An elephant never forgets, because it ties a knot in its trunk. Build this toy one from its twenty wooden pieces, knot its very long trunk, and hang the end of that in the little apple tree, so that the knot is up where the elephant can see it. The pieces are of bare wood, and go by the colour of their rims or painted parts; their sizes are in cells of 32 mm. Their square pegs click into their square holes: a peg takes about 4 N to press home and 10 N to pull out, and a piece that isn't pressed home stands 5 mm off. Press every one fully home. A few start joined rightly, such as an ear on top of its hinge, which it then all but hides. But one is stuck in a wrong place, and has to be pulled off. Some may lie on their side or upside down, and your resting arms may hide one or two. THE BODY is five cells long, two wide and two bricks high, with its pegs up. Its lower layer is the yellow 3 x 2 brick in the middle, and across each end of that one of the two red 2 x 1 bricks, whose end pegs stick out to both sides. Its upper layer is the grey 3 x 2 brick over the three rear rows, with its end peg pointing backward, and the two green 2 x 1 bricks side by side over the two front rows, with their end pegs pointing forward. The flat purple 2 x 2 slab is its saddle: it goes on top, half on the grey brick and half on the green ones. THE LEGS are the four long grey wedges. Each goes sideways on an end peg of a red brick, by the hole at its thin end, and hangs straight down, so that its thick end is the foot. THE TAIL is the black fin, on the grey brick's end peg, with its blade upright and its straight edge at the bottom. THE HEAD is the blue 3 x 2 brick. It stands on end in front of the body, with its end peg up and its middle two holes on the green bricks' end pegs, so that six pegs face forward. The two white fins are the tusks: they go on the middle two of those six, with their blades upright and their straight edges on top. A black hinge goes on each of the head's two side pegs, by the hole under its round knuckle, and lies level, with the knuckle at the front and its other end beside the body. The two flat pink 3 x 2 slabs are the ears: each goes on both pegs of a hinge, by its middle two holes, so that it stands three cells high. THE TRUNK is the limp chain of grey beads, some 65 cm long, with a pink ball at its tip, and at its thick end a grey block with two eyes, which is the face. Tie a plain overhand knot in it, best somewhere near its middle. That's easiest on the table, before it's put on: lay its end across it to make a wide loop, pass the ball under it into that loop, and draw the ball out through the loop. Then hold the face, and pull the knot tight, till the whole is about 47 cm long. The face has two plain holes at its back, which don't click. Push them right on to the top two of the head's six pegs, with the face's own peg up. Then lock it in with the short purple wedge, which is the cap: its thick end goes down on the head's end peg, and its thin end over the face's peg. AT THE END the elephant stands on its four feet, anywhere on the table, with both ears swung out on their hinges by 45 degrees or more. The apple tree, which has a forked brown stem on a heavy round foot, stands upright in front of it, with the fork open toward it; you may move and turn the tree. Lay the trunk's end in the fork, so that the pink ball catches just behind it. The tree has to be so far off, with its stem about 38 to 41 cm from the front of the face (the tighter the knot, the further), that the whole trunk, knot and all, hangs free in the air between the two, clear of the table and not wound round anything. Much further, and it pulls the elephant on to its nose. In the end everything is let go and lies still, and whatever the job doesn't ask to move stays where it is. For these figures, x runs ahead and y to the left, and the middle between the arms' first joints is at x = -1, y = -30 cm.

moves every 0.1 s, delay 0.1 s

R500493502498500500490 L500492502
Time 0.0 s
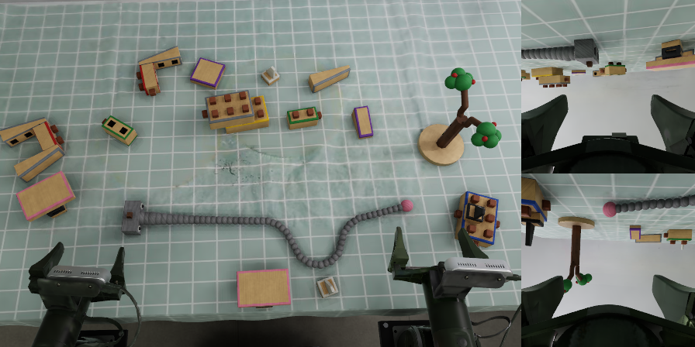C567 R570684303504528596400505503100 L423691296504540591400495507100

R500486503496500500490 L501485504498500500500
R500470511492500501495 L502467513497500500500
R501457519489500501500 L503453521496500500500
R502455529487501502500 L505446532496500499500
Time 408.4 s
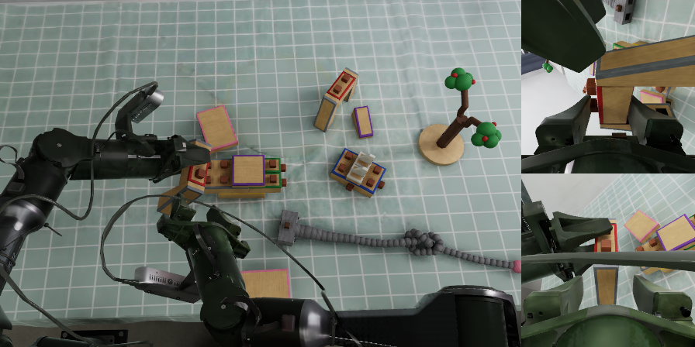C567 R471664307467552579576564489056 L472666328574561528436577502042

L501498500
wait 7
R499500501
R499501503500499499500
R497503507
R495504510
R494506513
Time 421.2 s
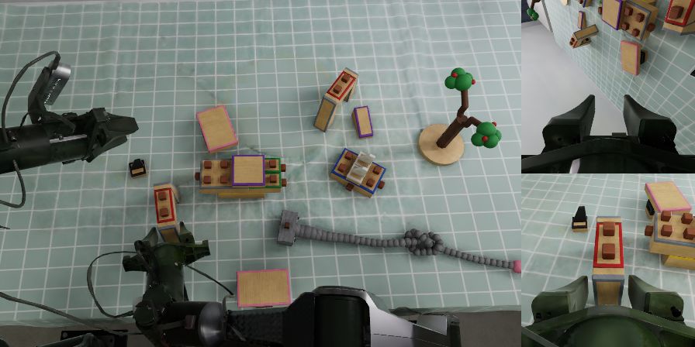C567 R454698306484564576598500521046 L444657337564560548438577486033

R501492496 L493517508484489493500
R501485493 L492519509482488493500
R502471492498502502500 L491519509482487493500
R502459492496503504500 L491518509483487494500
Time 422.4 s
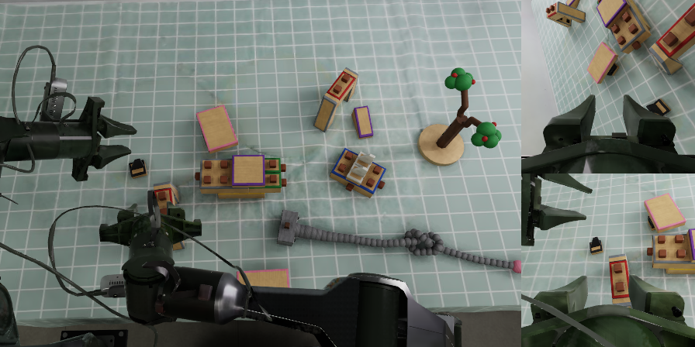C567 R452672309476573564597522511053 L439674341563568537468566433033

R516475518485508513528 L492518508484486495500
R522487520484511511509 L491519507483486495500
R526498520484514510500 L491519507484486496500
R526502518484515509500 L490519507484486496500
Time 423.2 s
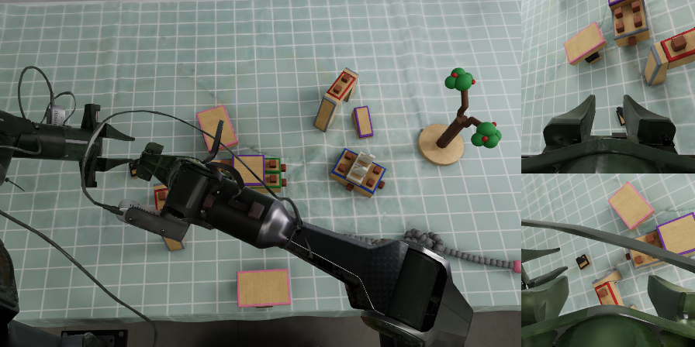C567 R467667324476586544587539471089 L435688342563574526500533405033

R525500510484517512500 L491520505484485497500
R524499509484517512500 L491520504484485498500
R523497509485516513500 L491519504484485498500
R522497508485516513500 L491519504484485498500
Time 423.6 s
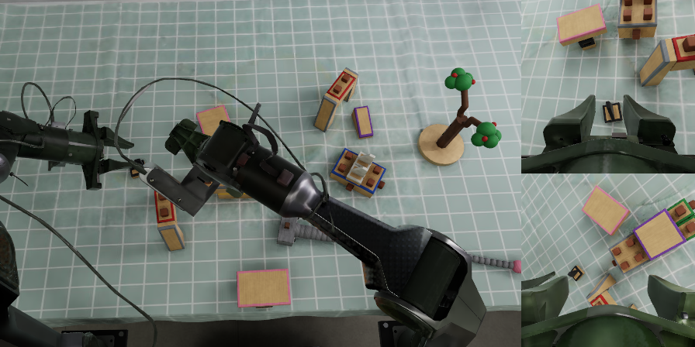C567 R475668328475590536577541451089 L433695342563575521515515402033

R521495507485517513500 L492515504488488499500
R520494507486517514500 L494510504492491500500
R520492506486517514500 L495505505497495501500
R520491506487516515500 L496502505500497501500
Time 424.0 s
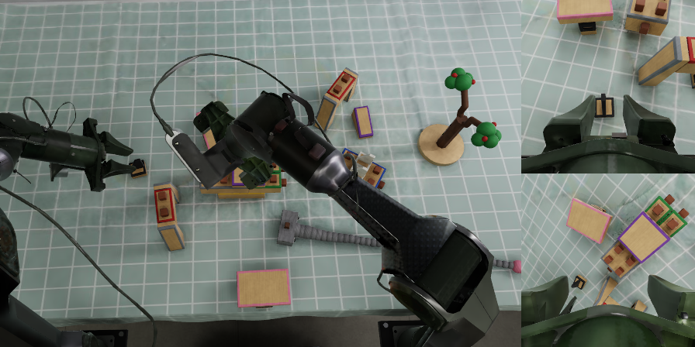C567 R483668333470592526558539429089 L432700342563576517527499404033

R518489506487516515500 L496500505
R517488506488516515500 L496500505
R517494505487516515500 L497500505
R518501504486515515500 L497499505
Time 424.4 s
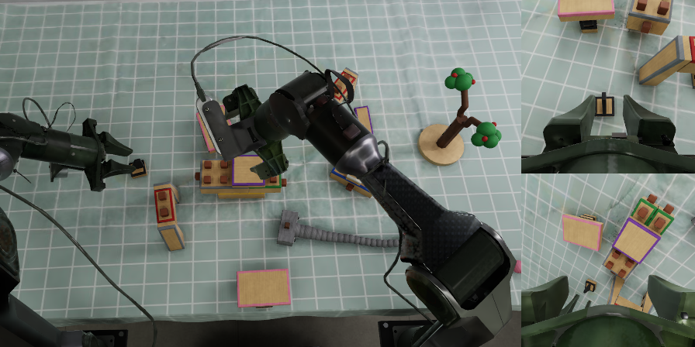C567 R490666336462590520538535415089 L432700342563576517527499404033

R516515502484513513500 L497500505
R514525501484511512500 L497500505
R509522501488507510500 L497499505
R510524501489507510500 L497499505
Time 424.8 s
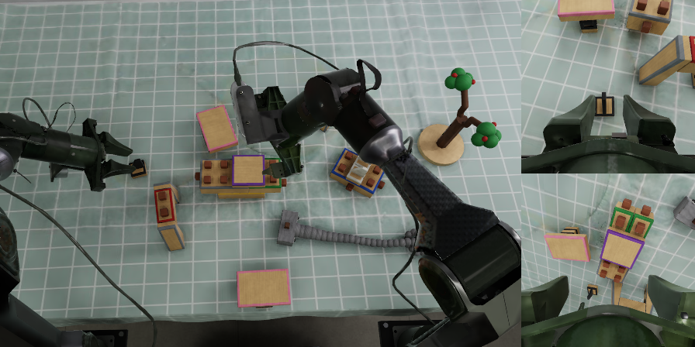C567 R497673336456589510524522406089 L432700342563576517527499404033

R510526501489508509500 L497499505
R510526501490508509500 L497499505
R508523501491507508500 L497499505
R506518501493507508500 L497500504
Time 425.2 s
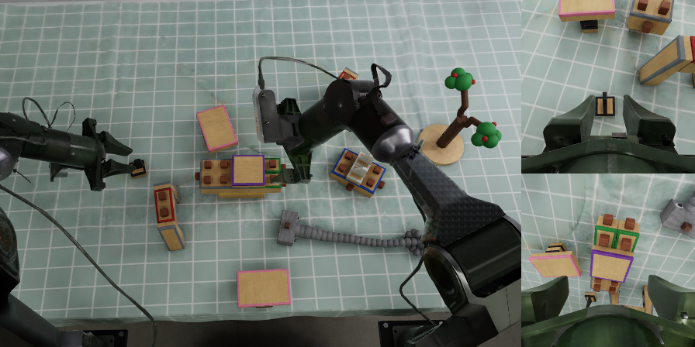C567 R501682335451587503515511402089 L432700342562576517527500404033

R505514502494506507500 L498500502
R504512502495505506500
R503509502496504505500
R502508502497504504500
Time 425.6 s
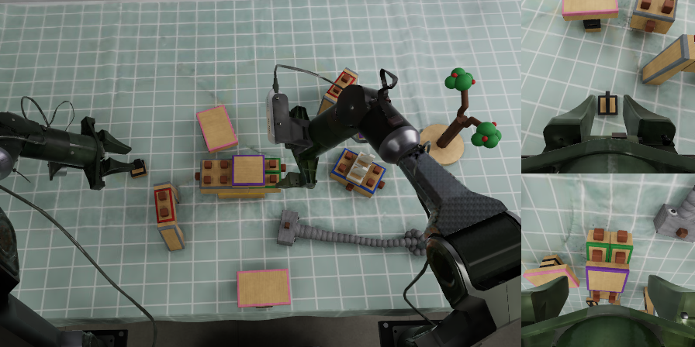C567 R504687335447585500508505400089 L431700343562577518528500404033

R501507502497504504500
R502507503497504504500
R502507503497504504500
R502506502498504504500
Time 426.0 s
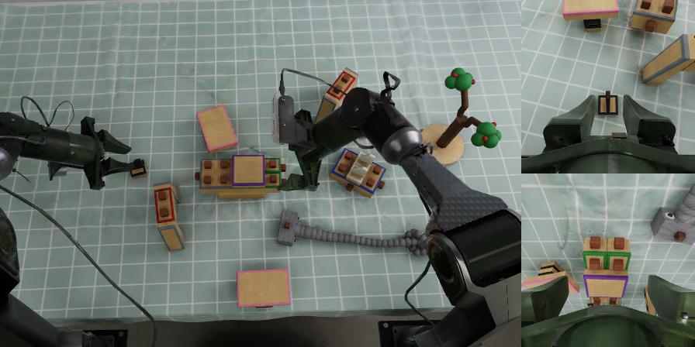C567 R505689335446584498505501400089 L431700343562577518528500404033

R500503502499503504500
R498501502500502503500
R498499503
R498499503
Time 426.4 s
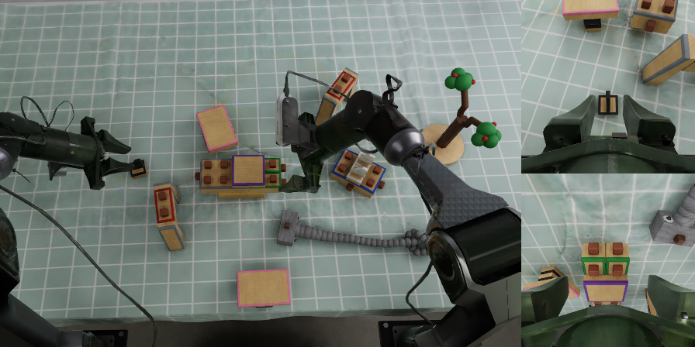C567 R506691335445583498503500400089 L431700343562577518528500404033

R498498503
R498498502
R498499502
R498499503
R498498503
R498498503
R498498503
R498498503
R498498503
R498499502
R499499502
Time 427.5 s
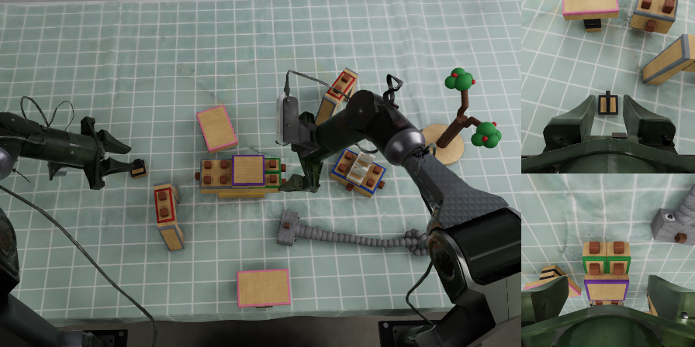C567 R506690335443582499502500400089 L431700343562577518528500404033

R499500501
hold
hold
R498504500 L501504501
R497509501 L502507501
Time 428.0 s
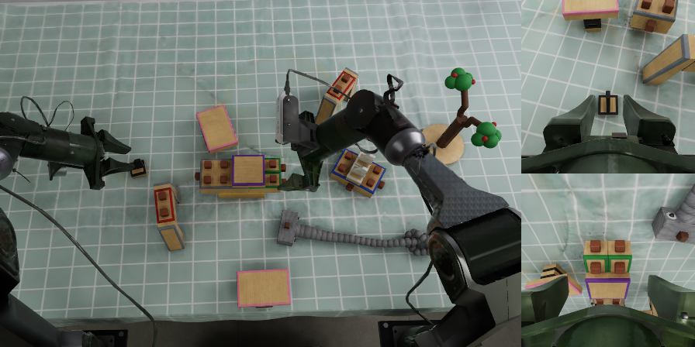C567 R505690335443582499502500400089 L431700343561577519528501404033

R494518500 L505515502
R491523499 L508520501
R492520499 L508519500
R492517499 L509515500
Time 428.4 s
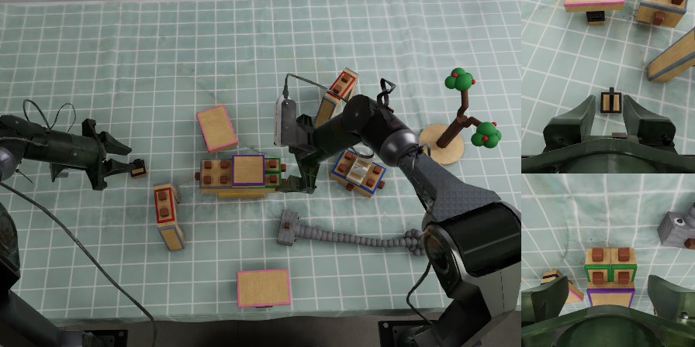C567 R504695336443582500501500400089 L430704344560577519530501405033

R493515499 L509512500
R494514498 L509511499
R494512498 L508509499
R495511498 L508507498
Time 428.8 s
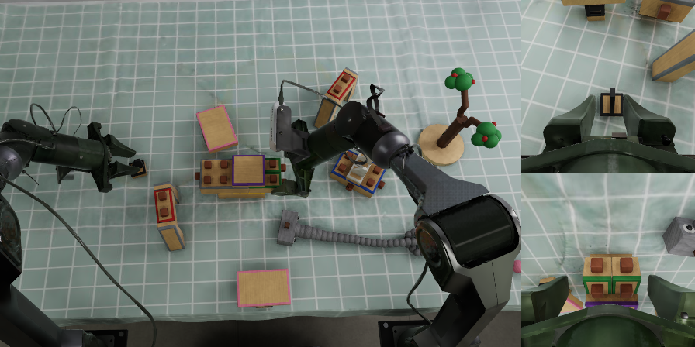C567 R503700336443582500501500400089 L431707344560577520530501405033

R495510498 L507506498
R495510497 L507505498
R496507497 L507505498
R496506497 L506504498
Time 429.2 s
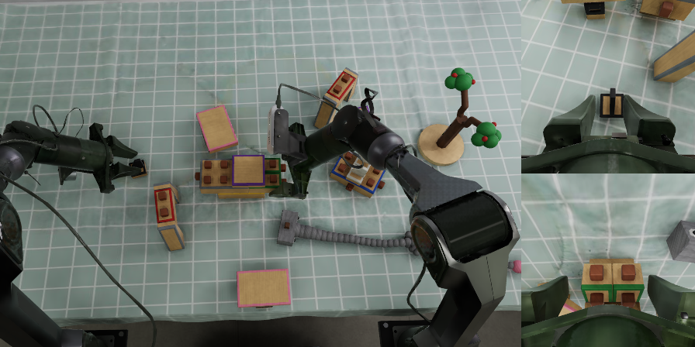C567 R502703337443582500501501400089 L432709344560577520530501405033

R497505497 L506503498
R497504497 L506502498
R497503497 L506502497
R498502497 L506502498
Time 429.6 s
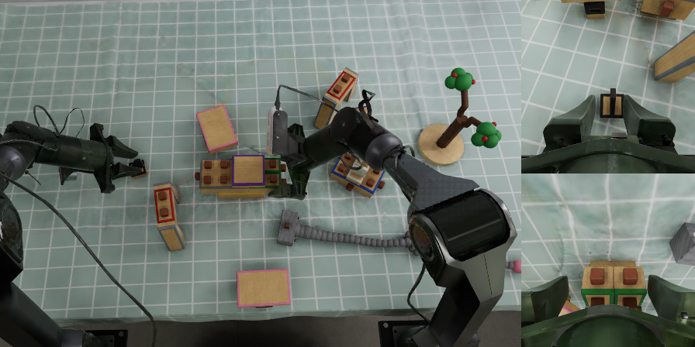C567 R501704337443582501500501400089 L432709344560577520530501405032

R498502497 L506502498
R498502497 L506502498
R498502497 L506502498
R498502497 L506502498
R498501497 L505502498
R498501498 L503502498
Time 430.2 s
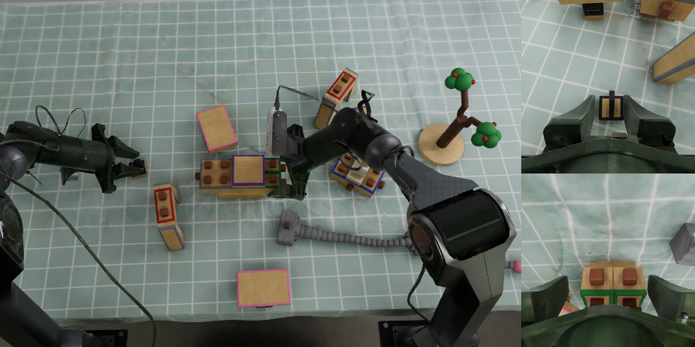C567 R501704336443582500501501400089 L433709344561577519529501404032

R499501498 L501501499
hold
hold
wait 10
R500499500500500500460 L500500500500499500468
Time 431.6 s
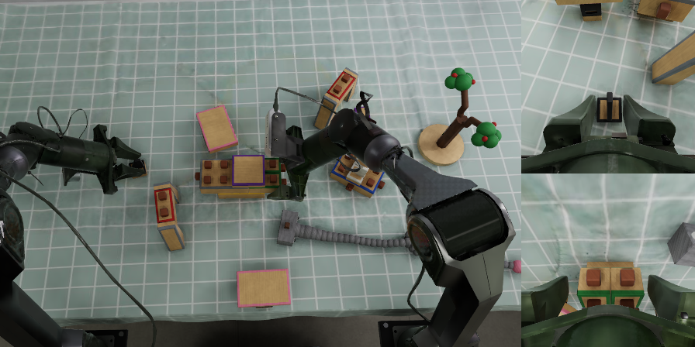C567 R501705336443582500501501400089 L433709344561577519529500404032

R500499500500500500460 L500500500500499500468
R500499500500500500460 L500500499499500500483
R500499501500500500460
R500499501500500500460
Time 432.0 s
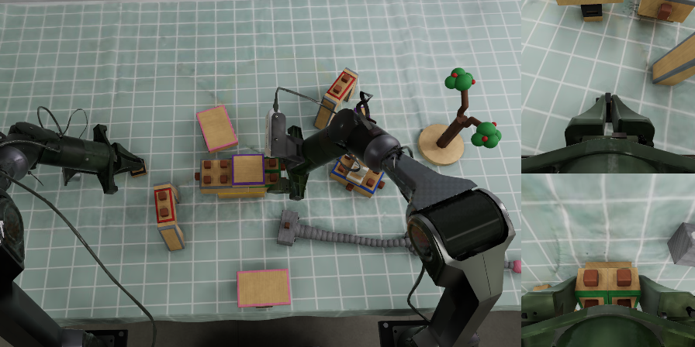C567 R501705336443582500501501400063 L433709344561577519529500404005

R500499500500500500460
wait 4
R500496501 L500496499
R500493500 L501493499
R500482500 L501481500
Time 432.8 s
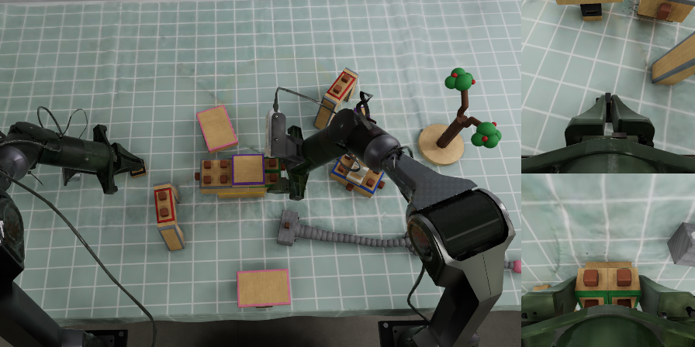C567 R501705336443582500501501400063 L433709344561577518529499404005

R500471500500500501490 L502469500502501500496
R500473500 L502472501
R498476502 L502482501
R497481504503500502490 L501491501
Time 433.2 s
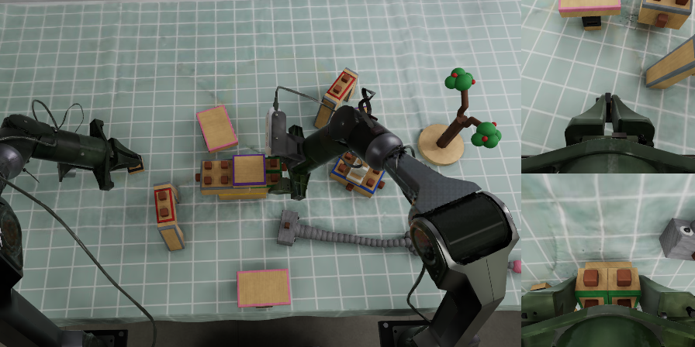C567 R502702335444583497501498400063 L434703344562577518528499404005

R497484505503500502490 L501494501
R497484505503500502490 L501494501
R497484505503500503490 L501494501
R497484504503500503490 L501494501
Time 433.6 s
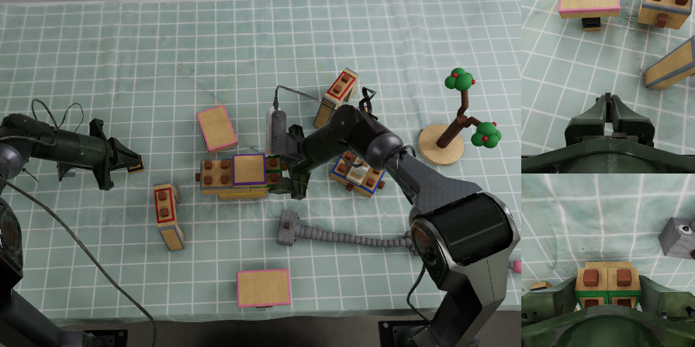C567 R502702335444583497502498400063 L434703344561577518528499404005

R497484504503500503490 L501494501
R497484504503500503490 L501495501
R497484504503500502490 L500496501
R497484504503500503490 L500498501
R497484504503500503490
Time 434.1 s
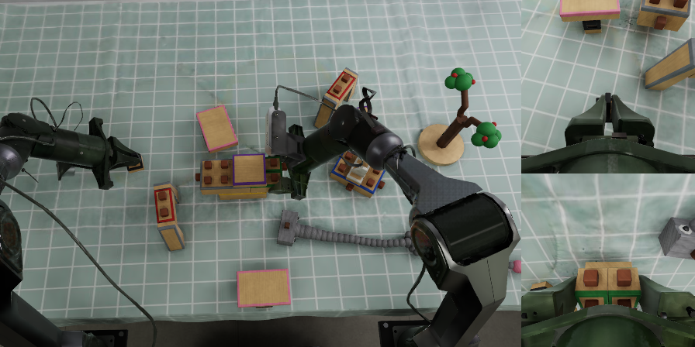C567 R502702335444583497502498400063 L434702344561577518528500404005

R503468505505500504490 L502489500504503501496
R509451505508500505490 L504479499507506502496
R518444505512501506490 L506479498510510503496
R524445505515501506490 L506484498511512504496
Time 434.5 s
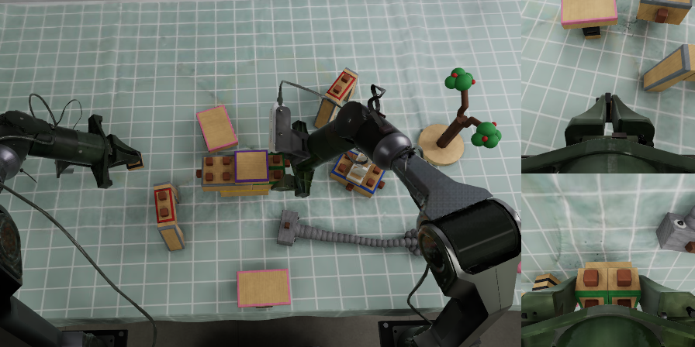C567 R503696335443582500501501400063 L435698344561577520525504403005

R526453503514501505490 L506490498511512504496
R527458499514501505490 L506491498511512504496
R527458496515501505490 L506491497512512504496
R525459495516501505490 L506493497511512504496
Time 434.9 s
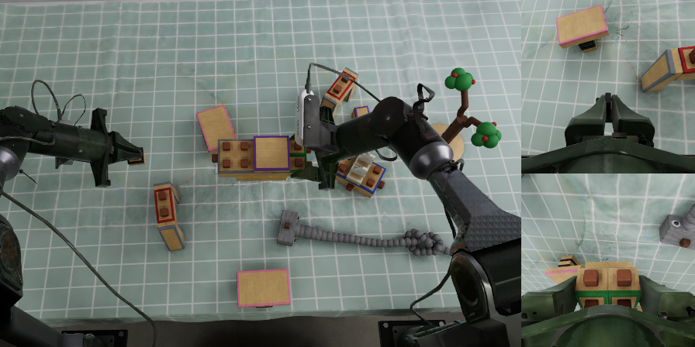C567 R514682336439578514500518402063 L437693343561577521510519402005

R525458493517501504490 L506494496512512504496
R525458491518502504490 L506494496512513504496
R522463491516502503490 L505495497511511504496
R515463484516501502490 L505494497513512504496
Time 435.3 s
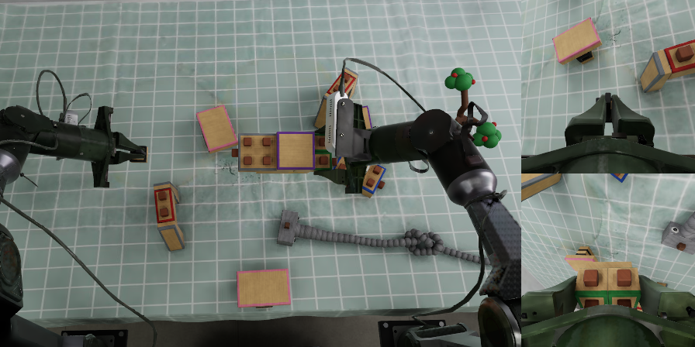C567 R522673334438574526498532405063 L439690342561576522497529404005

R509461477517500501490 L506493496514514505496
R504468482513500501490 L505495498511510504496
R497471479511500501490 L505495500511509504496
R491472474510500501490 L504496499511509504496
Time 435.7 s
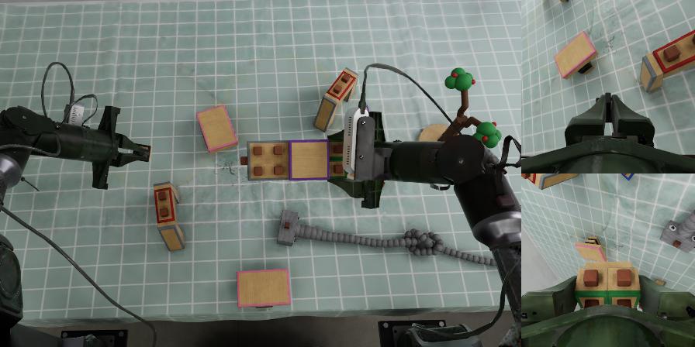C567 R526665327438569536500546411063 L442687340561576522483540410005

R489472471510500500490 L504496499512510504496
R489471469511500501490 L504494498513511504496
R491471468511501502490 L505493498513511505496
R493473473510501503490 L505494499512510504496
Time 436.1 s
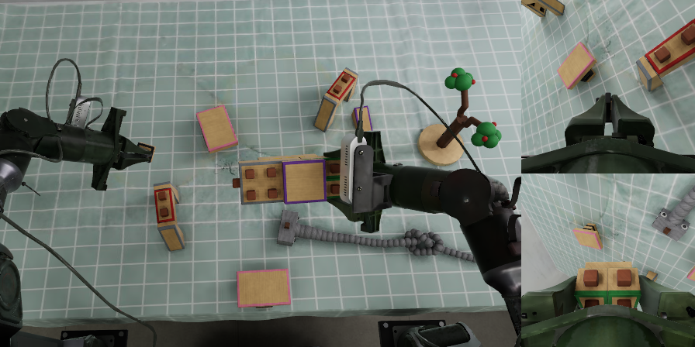C567 R522658314437567540504555416063 L444685338561576524468550420005

R495476479509502503490 L506493499514511504496
R497478484509502503490 L506493498515513505496
R499482492507503504490 L507491497517515506496
R500485499505503504490 L508490497518516506496
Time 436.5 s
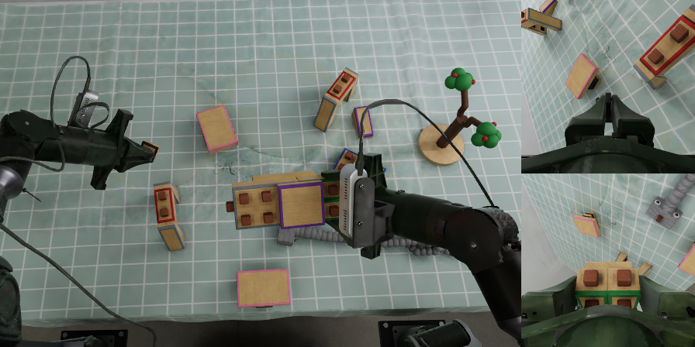C567 R521655307436564542506559420063 L446682337561576525456558431005

R500487504504504504490 L508490496518516506496
R500487505504504504490 L508491496518516506496
R500486505504504504490 L507491496518515506496
R500486505504503503490 L507490496518515506496
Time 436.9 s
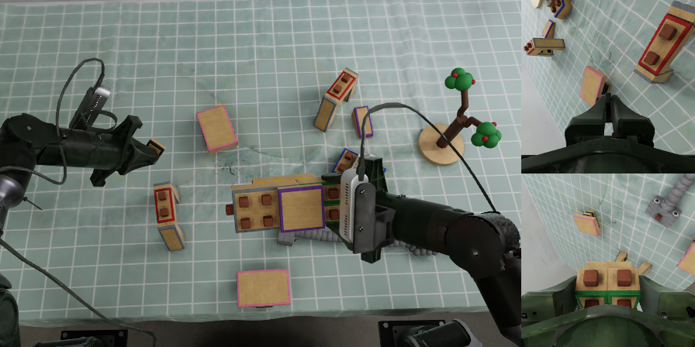C567 R521655306436564543505559420063 L450678335561575527440565453005

R500486504504503503490 L507490496519515506496
R500486504504503503490 L508490496519515506496
R500486504504503504490 L508490496519515506496
R500485505504503504490 L508490496518515506496
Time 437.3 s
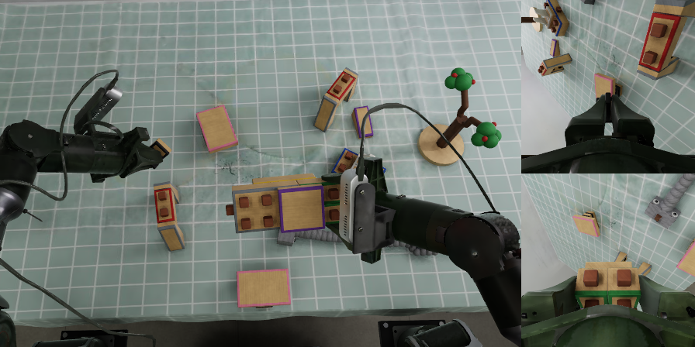C567 R521655306437564543506559420063 L453674332561574530428567482005

R500485505504503504490 L507490496518515506496
R499485504504503504490 L507490496518515506496
R499485504504503504490 L507491495519515506496
R499485504504503504490 L507491495519515506496
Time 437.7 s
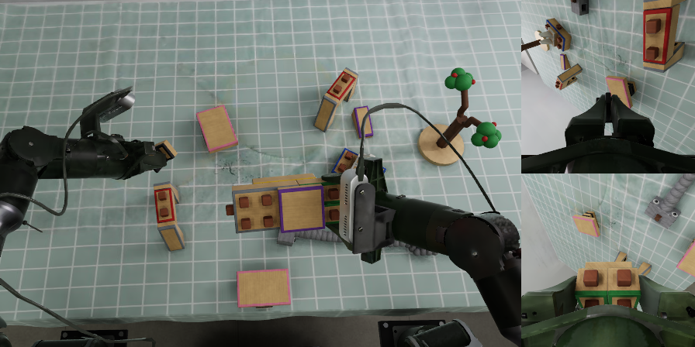C567 R521655306437564543506559420063 L455671329561572532422562508005

R500485505504503504490 L507490495519515506496
R500485505504503504490 L507490495519514506496
R500485504505503504490 L507490495519514506496
R499485504505502504490 L507490495518514506496
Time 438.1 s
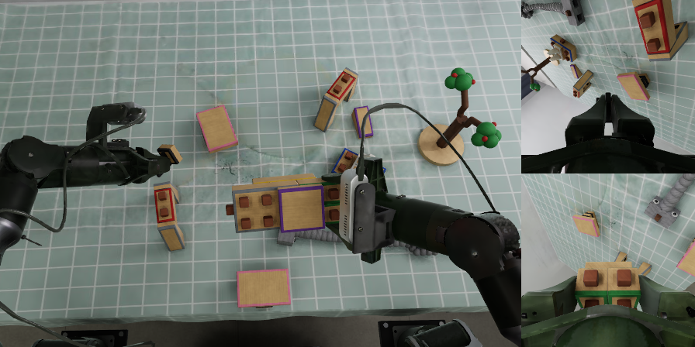C567 R521655306437564543505559420063 L458667325562571534422552534005

R499485504504502504490 L506490495518514506496
R499486504504503503490 L506491494519514506496
R499486505504503504490 L506491494519514506496
R500485505504503504490 L506491494519514506496
